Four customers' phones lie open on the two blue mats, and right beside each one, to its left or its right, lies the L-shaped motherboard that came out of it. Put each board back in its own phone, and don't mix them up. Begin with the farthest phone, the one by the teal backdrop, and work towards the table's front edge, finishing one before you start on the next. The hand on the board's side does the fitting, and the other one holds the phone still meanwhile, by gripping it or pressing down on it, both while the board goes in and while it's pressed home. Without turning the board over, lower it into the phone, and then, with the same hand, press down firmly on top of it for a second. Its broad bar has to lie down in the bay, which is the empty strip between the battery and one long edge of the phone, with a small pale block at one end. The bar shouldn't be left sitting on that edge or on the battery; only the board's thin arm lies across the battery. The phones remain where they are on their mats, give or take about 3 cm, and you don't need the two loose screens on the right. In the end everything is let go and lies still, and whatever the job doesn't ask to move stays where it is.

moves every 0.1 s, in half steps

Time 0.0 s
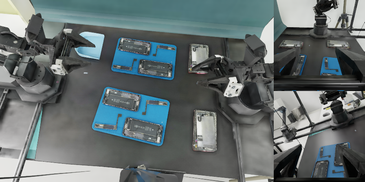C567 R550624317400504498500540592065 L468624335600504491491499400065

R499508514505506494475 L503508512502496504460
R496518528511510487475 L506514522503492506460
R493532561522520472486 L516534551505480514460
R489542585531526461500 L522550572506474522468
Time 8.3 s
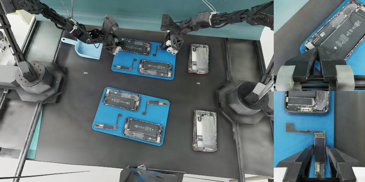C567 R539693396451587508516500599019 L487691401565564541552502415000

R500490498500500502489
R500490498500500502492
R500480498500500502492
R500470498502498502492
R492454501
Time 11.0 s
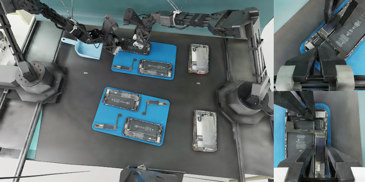C567 R501691403454588512520497598018 L487691401565564541552502415000

R486460501503500508490
R488460501503500508490
R488462503504500506490
R488460503504500506490
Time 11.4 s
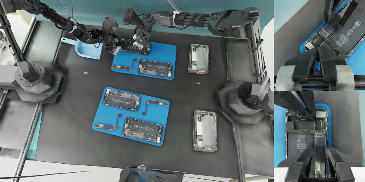C567 R501691403454588512520498598018 L487691401565564541552502415000

R488460503504498506490
R486460503505498508490
R488462503505500508490
R488462503504500506490
R488460503504500506490
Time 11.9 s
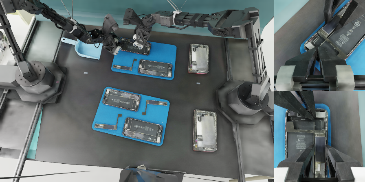C567 R501691403454588512520497598018 L487691401565564541552502415000

R488460501503500508490
R488462501503500508490
R488462501504500506490
R488460503504500506490
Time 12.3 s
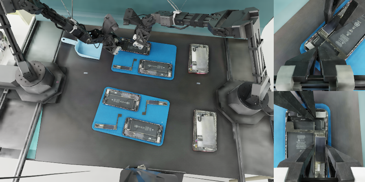C567 R501691403454588512520497598018 L487691401565564541552502415000

R488462501504500506490
R488462501503500508490
R486460501505500508490
R488464501503500506490
R490468501
R490474499
R492480499502498504490
R492480499
R492484499
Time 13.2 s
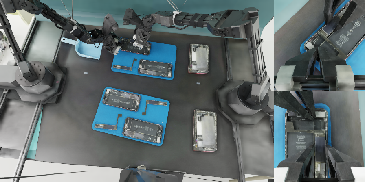C567 R501692403454588512521498598018 L487691401565564541552502415000

R494490497500498502490
R500500500500500500490
R500500500
R500498500
R500494500
R500492496
R504494498
R502490496
R504488498
R504486496
R503484494
R502482496
R503480494
R503478494
R504476496
R500462498502500502514
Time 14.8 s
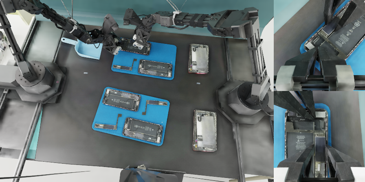C567 R501692403454588512521498598019 L487691401565564541552502415000

R498444500504500506500
R498442502503502506521
R499440508503506508512
R503452514499514508506
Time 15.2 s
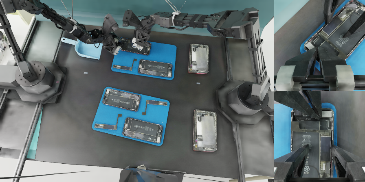C567 R501692400455589510521500598039 L488691401565563541552502415000

R506460520497518508500
R508462519499516506500
R510468521499514506500
R512474519498512504500
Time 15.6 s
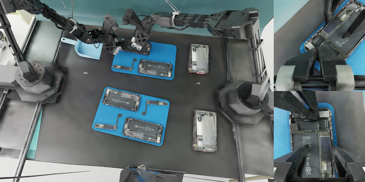C567 R501692400455589510527503596040 L488691401565563541552502415000

R514478519498512502500
R516484519496512502500
R516486521496512502500
R516486521498510500500
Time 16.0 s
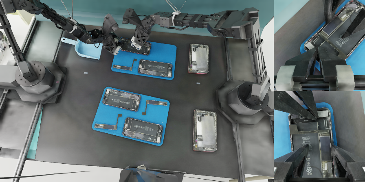C567 R501692400455589510531505595040 L488691401565563541552502415000

R516486519498508500500
R516484521500506500478
R516482519500506500478
R513482513500506500487
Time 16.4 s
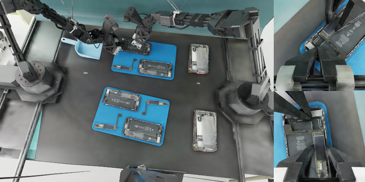C567 R502692403455589511533505594019 L488691401565563541552502415000

R506480505
R506480503
R506480503
R506478503500502502509
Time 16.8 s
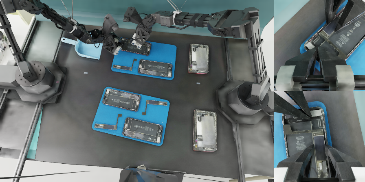C567 R502692403455589511533505594020 L488691401565563541552502415000

R506478503500502502509
R507478507500502502506
R507478509
R509480509 L496500498
R507478509 L496500498
R509480509
R509476509
R509476509
R509474509
R500500500500500500500
hold
R502496500
R502492500
R502492500
R502488500
R502488500
R502486500
R502484498
R502482500
R502480498
R502480498
R502476498
R500474498
R500476498 L496500498
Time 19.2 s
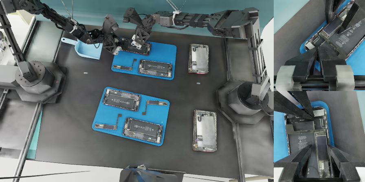C567 R502692402456589510533505594027 L488691401565563541552502415000

R502476500
R502476500
R500476500
R500476500
R500476500
R500476500
R500476500
R498464500500502504500
R496452502503502506500
R497446506503502506500
R497440508505502508500
R499436512505504508512 L496500498
R504436520505504508512 L496500498
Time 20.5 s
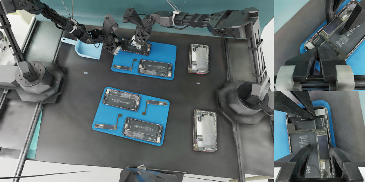C567 R502692401457590509532506594035 L488691401566563541552502415000

R504438522507504509508
R504438528507506509500 L496500498
R504438528507506509500 L496500498
R502438526507504509500
R502438526507504509500
R502438526507504509500
R502438526507504509500
R502438528507504509500
R502438528507504509500
R502438528509504509500
R502438526509504509500 L496500498
R502438528509504509500
R504440528509504507500
R502438526509504509500 L496500498
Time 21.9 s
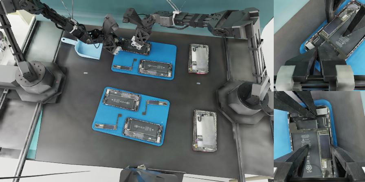C567 R502691400457590509533506594039 L488691401566563541552502415000

R502438528509504509500
R502438526507504509500
R502438526507504509500
R502438528507504509500
R502438528509504509500
R502438528507506509500
R502440526507504509500
R502438528509504509500
R504440528507504509500 L496500498
R502438528509504509500 L496500498
R502438526509504509500 L496500498
R502442526507504507500
R504446528507504507500
R504452526507504507500 L496500498
R506458526507504507500
R506460526504504506500
R500500500500500500500 L496500498
L496500498
R500494502
R502490502
R502490502
R502488502
R502486502
R502482502 L496500498
R502482500 L496500498
R502478500 L496500498
R502478500
R502476502
R500474502 L496500498
R500472502
R500474502
R498472502 L496500498
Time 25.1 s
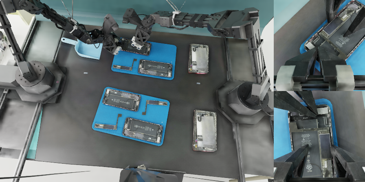C567 R502692400457590509532506595040 L488691401566563541552502415000

R496462502502502504500
R494448504503502506500
R495438510505502508500
R495430514507504509500 L496500498
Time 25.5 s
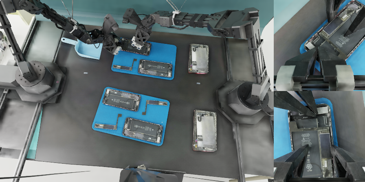C567 R502692400458590508532506595040 L488691401566563541552502415000

R500428524507506511500 L496500498
R505426532507506511500
R502428528507506511500
R498436518507504509500
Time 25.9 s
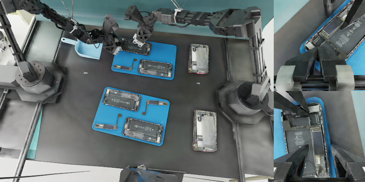C567 R505690403458590510535506594040 L488691401566563541552502415000

R491436509507502509500
R488436505507500509500
R486436505507500511500 L496500500
R489436507507500511500
R488436505507500511500 L496500498
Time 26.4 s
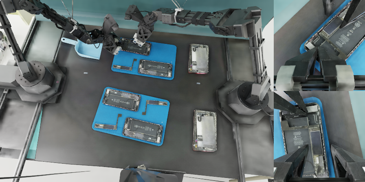C567 R505690404458590510535506593040 L488691401566563541552502415000

R488436505507500509500 L496500498
R490438505505500510500
R490438505507500509500
R489438507507500509500
R488438505507500509500
R489438507507500509500
R489438507507500509500
R489438507507500509500
R488438505507500509500
R489438507507500509500
R489438507507500509500 L496500498
R488438505507500509500 L496500500
R489438507507500509500
R489438507507500509500
R489438507507500509500 L496500498
R489438507507500509500
R489438509507500509500
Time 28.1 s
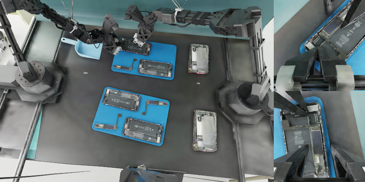C567 R505690403458590510535506594040 L488691401566563541552502415000

R489438509507500509500
R491448507507500509500 L496500500
R491456507507500507500
R493464507504502506500
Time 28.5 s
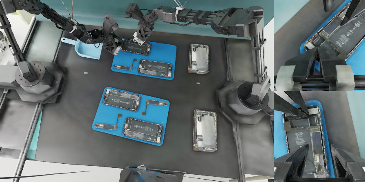C567 R504688404457590511535506594040 L488691401566563541552502415000

R494472504 L496500498
R496478504
R494478503502500504500
R496484500
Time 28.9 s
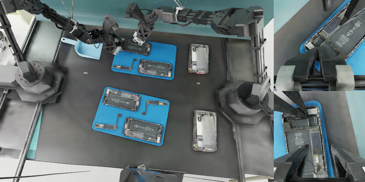C567 R504688404457590511535505594040 L488691401566563541552502415000

R498492500498500502500
R498492500 L496500498
R500500500 L496500498
R500502502500500500500 L496500498
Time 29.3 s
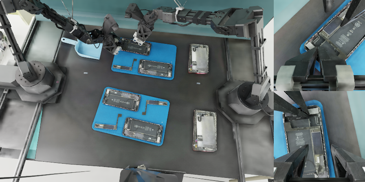C567 R504688403457590510535506594040 L488691401566563541552502415000

R502502502 L496500498
R502504502500502498500 L496500498
R502504500
R502504500
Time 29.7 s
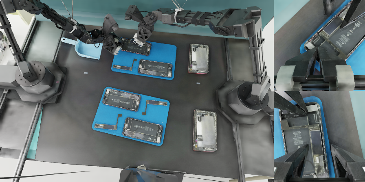C567 R505691403458590510535506593040 L488691401566563541552502415000

R500504498498500500500
R502508498
R502504498
R502504498498500500500
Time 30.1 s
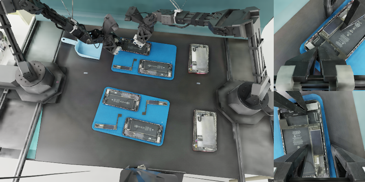C567 R505692403459591509535507593040 L488691401566563541552502415000

R502508498
R504510498498500498500
R500500500500500500500
R500500500
R500498500
R500496500
R502496498
R502492498
R502492496
R502490498 L496500498
R502488498
R502486500
R502484500
R500482498
R500480502
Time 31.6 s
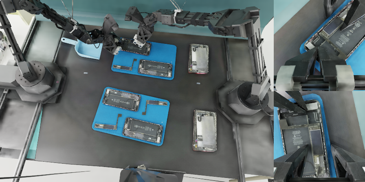C567 R505692403459591508535507593040 L488691401566563541552502415000

R500480502
R498478502 L496500498
R496478502 L496500498
R496480502
R496480504 L496500498
R499480506 L496500498
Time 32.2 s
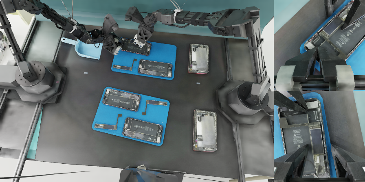C567 R506692403460591508535508593040 L488691401566563541552502415000

R499480508
R501482510
R501482510502502502478
R501484510502502502478
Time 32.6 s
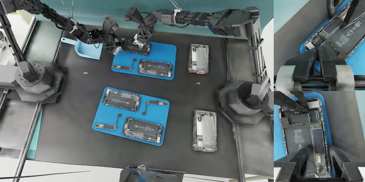C567 R506692403460591507535508593027 L488691401566563541552502415000

R503484514502502502487 L496500498
R497484506 L496500498
R499484506 L496500498
R499484506
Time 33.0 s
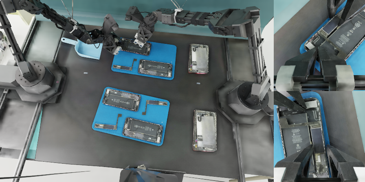C567 R506692403460591508535508593023 L488691401566563541552502415000

R497494506502502504514
R497494506502502504505 L496500498
R499494506 L496500498
R498494502
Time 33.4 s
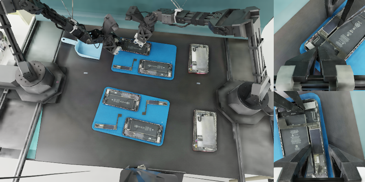C567 R506692404459591509536507593029 L488691401566563541552502415000

R500494502
R500494502
R500494504 L496500498
R500494502
R500494502
R500496504
R500496504
R500500500 L496500498
R500500500500500500500
hold
hold
hold
hold
hold
hold
hold
L496500498
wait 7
R496482502502500502500 L496500498
R494468504504500506500 L496500498
R490456503512484505500
R484444497520468504500
R486446499518474504472
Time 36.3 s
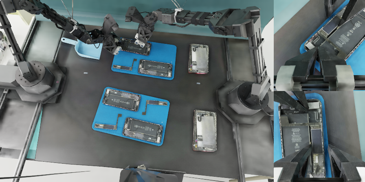C567 R506691404459591509526502597022 L488691401566563541552502415000

R488452499511488507472 L496500498
R488460497506496505486
R488462499504498506500
R490464499504498506500
R488464497504498506500
R492480497502500504500
R494496497500498502500 L496500498
R499510492498498500500
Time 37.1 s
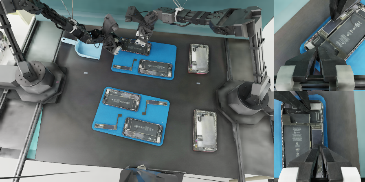C567 R506691404459591509523501597000 L488691401566563541552502415000

R505526486498498496500
R514542481496500494500
R522560474493500491500
R520554476493500491500
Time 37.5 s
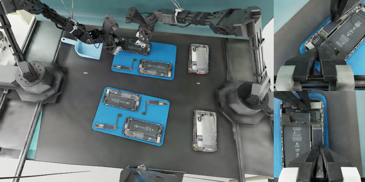C567 R506692404458590509524501597000 L488691401566563541552502415000

R520552476493498491500 L496500498
R520550476493498491500
R520550478493498491500
R520552478491498489500
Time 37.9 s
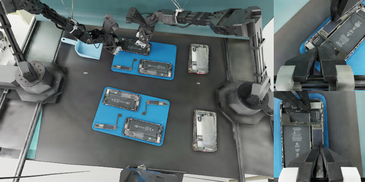C567 R506692404458590510524501597000 L488691401566563541552502415000

R520550476491498489500
R520550478493498489500
R520550478493498489500
R520550478491498489500
R518550478493498489500
R520550478493498489500
R518550478493498489500
R520550478491498489500
R518550478493498489500
R518550476491498489500
R518550478493498489500
R518550478493498489500
R520550478491498489500
R520550478491498489500
R518550478493498489500
R518536478491496491500 L498488498
R518520478491496491500 L498476498
R518494476491494491500 L497458494501504508500
R518470476491494493500 L499438492503508512500
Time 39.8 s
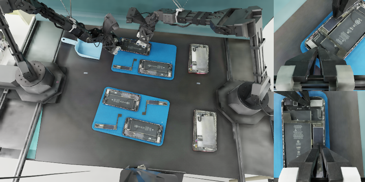C567 R507692402460591507523503597000 L486691400562568540551504414000

R524444470500500498500 L508420475503516514536
R525418468508510505500 L518410456501522514536
R543408444517518515500 L526416432499530514526
R561416418522520520500 L529428419497536516508
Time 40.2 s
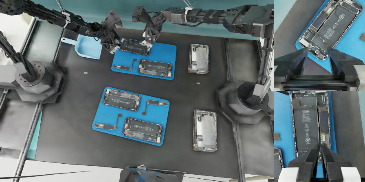C567 R515683396460591513530500595000 L486682392556577531538509408035

R578444399522520522500 L529448411493540515500
R585466394520520524500 L529460411491540511500
R591488392516516527500 L529472411489540507500
R591500392515514529500 L528480409489540507500
